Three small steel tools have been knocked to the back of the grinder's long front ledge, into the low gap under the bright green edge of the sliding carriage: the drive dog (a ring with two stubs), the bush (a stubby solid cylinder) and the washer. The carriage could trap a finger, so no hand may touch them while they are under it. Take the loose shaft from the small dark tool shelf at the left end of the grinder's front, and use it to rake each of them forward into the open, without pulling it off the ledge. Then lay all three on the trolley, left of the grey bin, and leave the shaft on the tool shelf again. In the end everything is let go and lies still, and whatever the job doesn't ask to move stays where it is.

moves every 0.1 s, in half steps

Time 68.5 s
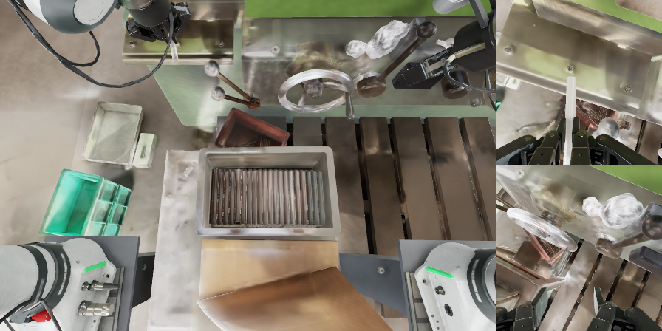C573 R585615333486595529591501541057e623495216 L455624365501596528596492526012e410496260

R584528533503544497500 L425534543513522511490
R582528536505544496500 L425538545513522511490
R583530538507544496500 L424540548513524511490
R583530538508546498500 L424540550514524513490
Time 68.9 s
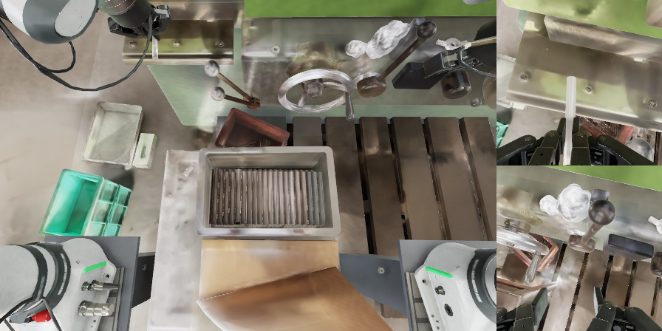C573 R598617337493594532598500520057e618494218 L443628372500594534599494515012e409497263

R581530538506546498500 L428544549513522511490
R580530536506544498500 L433546549513522511490
R579530539506544498500 L444558553511518509490
R579528541506544498500 L455568554508516508490
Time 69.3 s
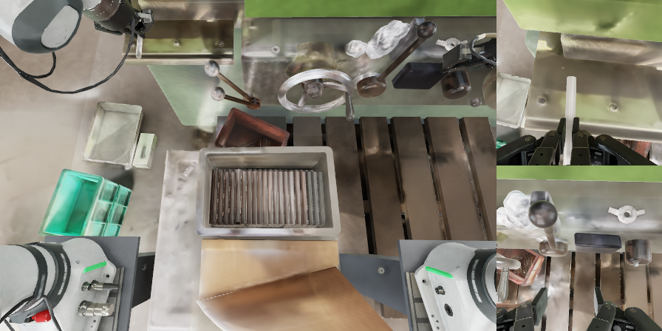C573 R612621340501594534600499498057e614493224 L432633378500591541600498506012e409500270

R577530547508540500500 L475582554504512507490
R574530552508538500500 L489588559504508505490
R570536558513528501500 L502584553501506504490
R563540564515518502500 L506576546
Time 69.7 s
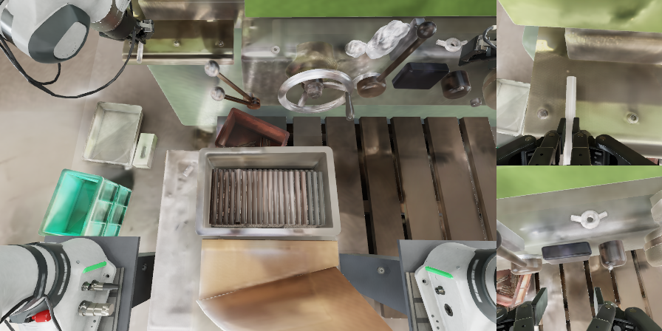C573 R625623346509592538598498481057e613493233 L429643383500591542600499503012e412505279

R554548570519504503500 L505554534
R546552577521492502500 L504532528
R525544560515492502500 L502518522
R520544559515484502500 L501510518
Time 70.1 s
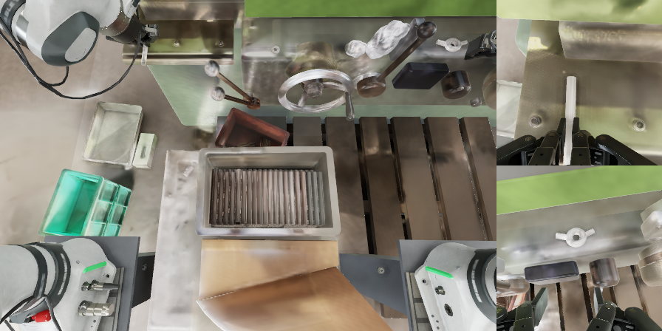C573 R633629353508589545598500482057e617494246 L430648385500591541600499502012e414508284

R518540559516478500500 L502508516
R518538559519478501500 L502510514
R510532545514484505500 L501510510
R505530540513486503500 L500510508
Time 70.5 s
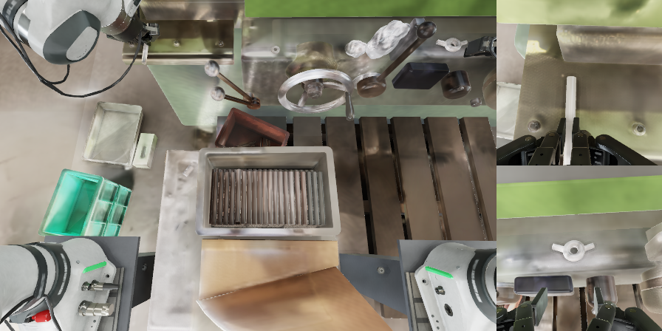C573 R637632359505585552600499492057e623496257 L430648386499591542600500501012e415509284

R502526539513486503500 L499506504
R499522535513486503500
R498522532511486503500
R500520529509488504500
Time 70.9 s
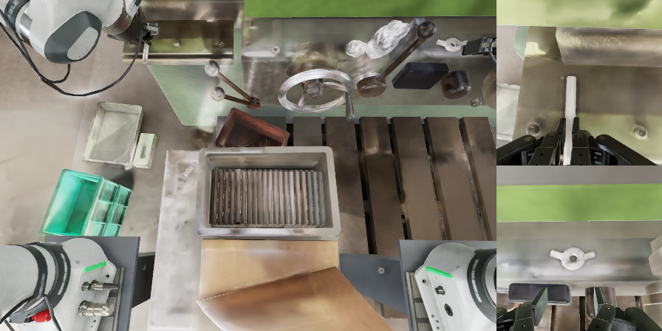C573 R638635363502583555600499497057e626499262 L430649387499591542600500501012e415510285

R501518527509488504500
R501516527511488501500
R499516525511488503500
R493514521507492504500
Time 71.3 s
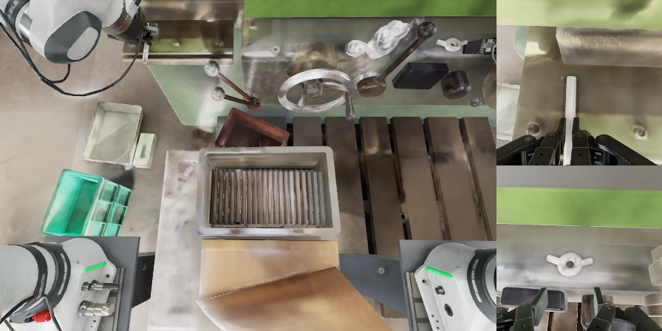C573 R640636365501582558600499501057e629501266 L430649387499591542600500502012e415510285

R492512515505494505500
R491508511505496503500
R488506509505496503500
R486504508505496503500
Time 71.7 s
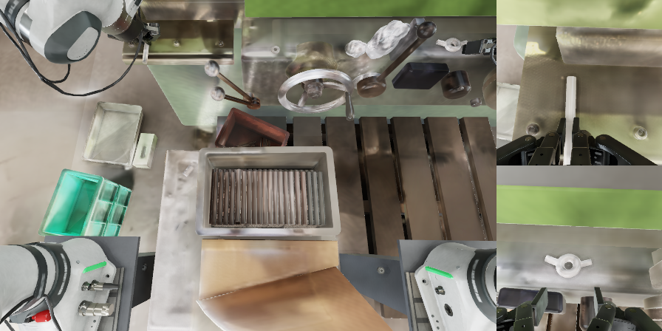C573 R640637366500581558600499503057e630502267 L430649387499591542600500502012e415510285

R486504508505496505500
R488506508
R491506505
R497504503
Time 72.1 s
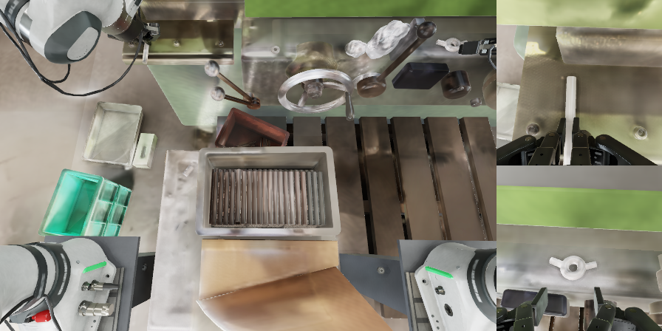C573 R639637367498580560600500504057e631503269 L430649387499591542600500502012e415510285

hold
hold
hold
R498496501
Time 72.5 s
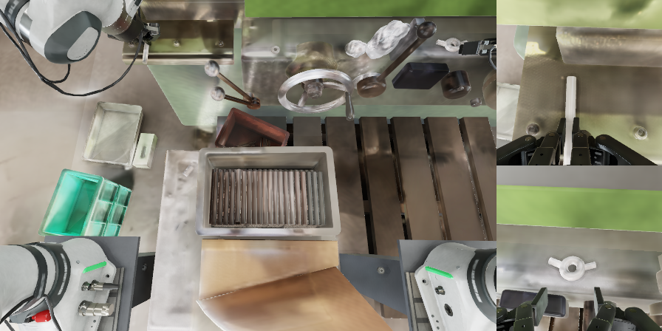C573 R639638367497580560600500505057e632503270 L430649387499591542600500502012e415510285

R496498499
R498498499
hold
hold
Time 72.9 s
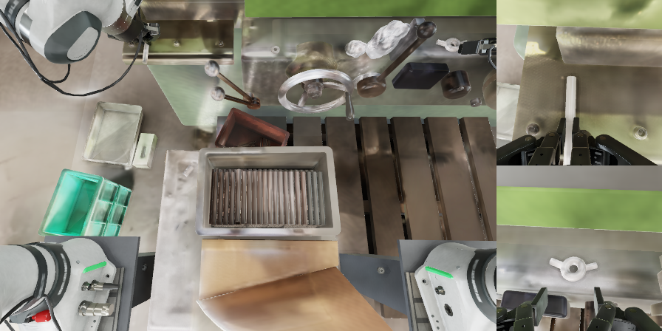C573 R639638367497580560600501504057e632503270 L430649387499591542600500502012e415510285

hold
hold
R499518519502502499500 L499500496500500500522
R496538538504502499500 L499500498500500500522
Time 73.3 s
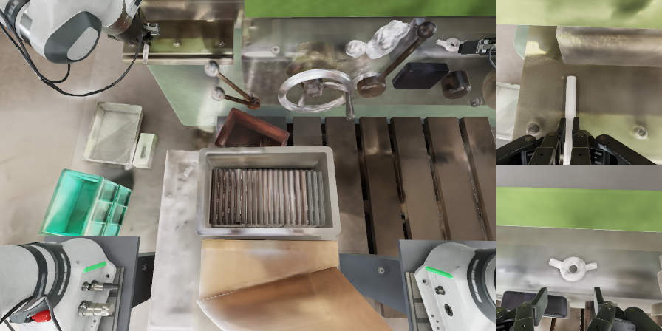C573 R639638368497580560600501504057e632504271 L430649387499591542600500502016e415509285

R496552553506502498500 L500478484500500500522
R496564561505500496500 L500456469500500500513
R503564555 L501436458
R510558551 L506416453
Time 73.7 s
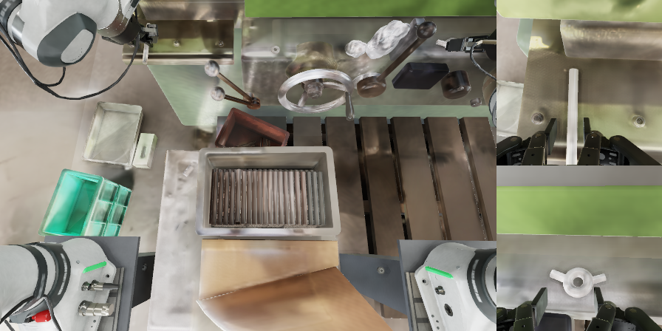C573 R636644374496578562600503503057e632509279 L429646383500591542600500502034e413507281

R514542536503498495500 L510410445501504502500
R515528523502498493500e510526530 L513410441501506502500
R514518513502498493500 L513414434498510501500
R512510507500498494500 L513418432498510501500
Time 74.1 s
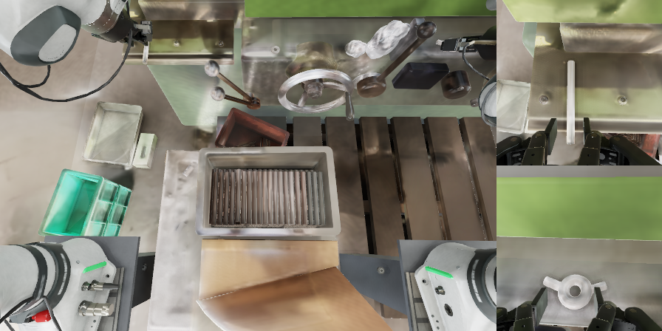C573 R637647378496578562600502503057e634513283 L431636375501591542600500499034e409500270

R509508504 L515422432498514501500
R511508501 L515422432498514501500
R506508500 L510440452498510501500
R502508501 L508442454498510501500
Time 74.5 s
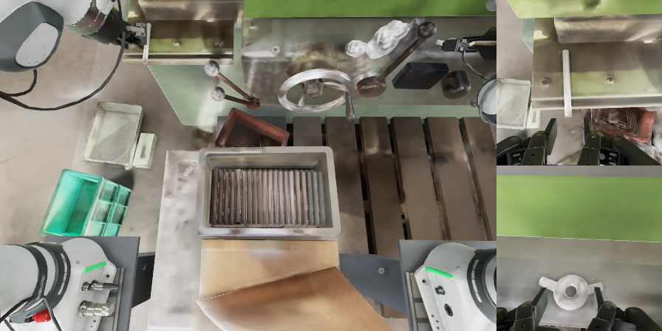C573 R638648378497578562600500504057e634513283 L432628366502591540600500494034e404495258

R501504502 L510446460498510501500
L512450461498510501500
L514458474500508500500
L515460477500508500500
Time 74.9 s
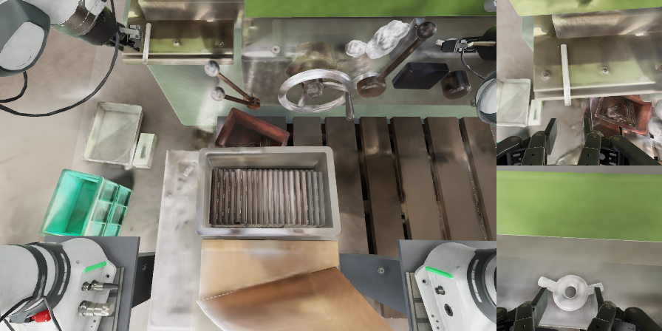C573 R638648378498578562600500504057e634513284 L432623361503592540600500491034e400494250

L513464480500508500500
L514464482500508500500
L512466484499506498500
L513466486
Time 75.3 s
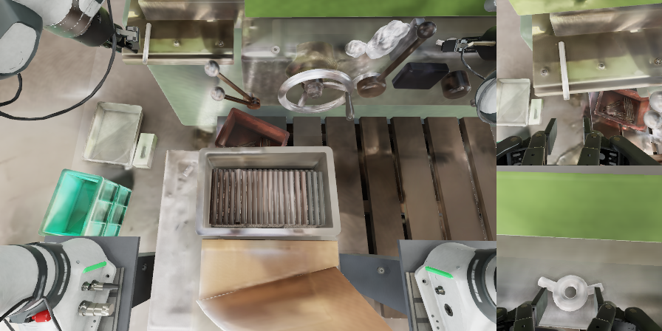C573 R638648378498578562600500504057e634513284 L433621358504592539599500489034e398493246

L513466488499506498500
L513468488500506500500
Re511500495 L512470491
Re511500495 L511474495
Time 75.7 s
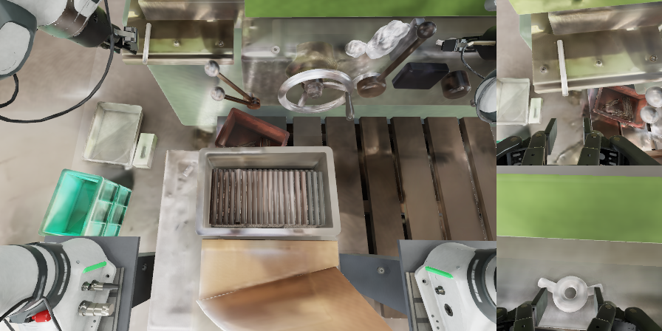C573 R638648379498578563600500504057e635513284 L433619355505592539599500487034e397493242

L510478499
R500504494 L511480503
R500506492 L511480503
R498504494 L510482506
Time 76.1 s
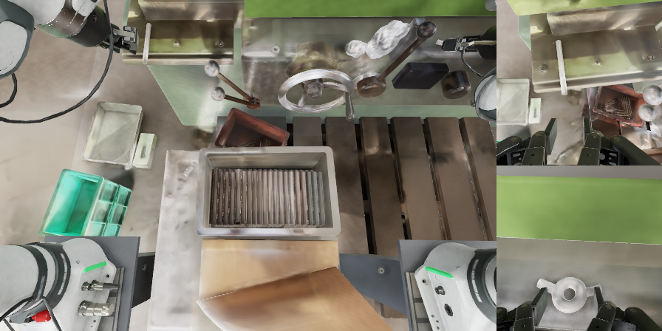C573 R638648379498578563600500504057e636513284 L434618355505592539599500487034e396493241

R496502495 L508486506
L504492507
L502496508
L500500506
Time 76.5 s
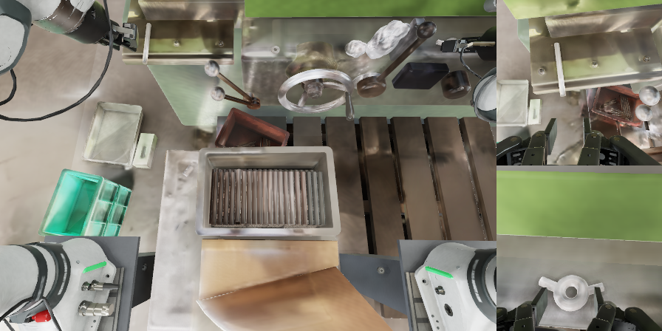C573 R638649378497578563600500504057e636513284 L435616355505592539599500486034e396493240

L500502506
L501504504
L501504502
L501504502
L501504502
L501504502
L501504502
L501504502
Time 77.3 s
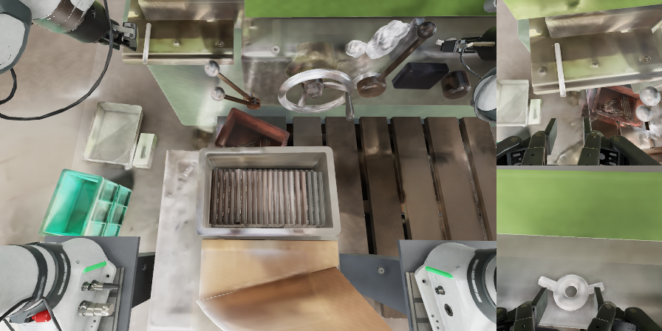C573 R638649378497578562600500504057e636513284 L435616355505592539599500486034e396493240

hold
hold
hold
hold
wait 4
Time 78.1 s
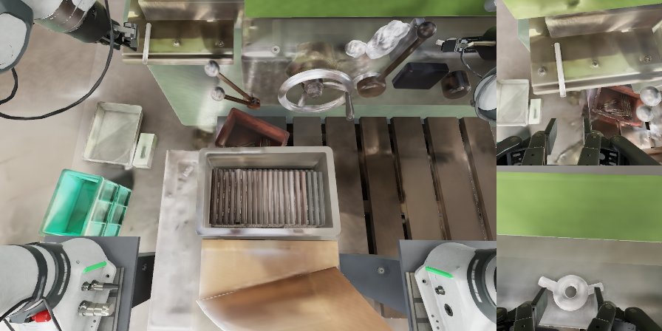C573 R638648378498578562600500504057e636513283 L435616355505592539599501486034e396493240

R500500500500500500460
R500500500500500500460
R500500500500500500460
R500500500500500500460
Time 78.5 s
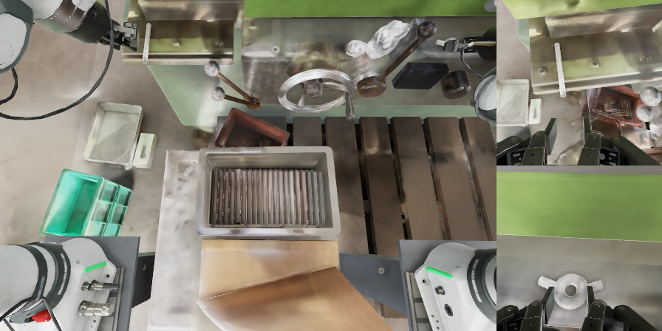C573 R638648378498578562600500504041e636513283 L435616355505592539599501486034e396493240

R500500500500500500460
R500500500500500500460
R500500500500500500460
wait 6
R502486483
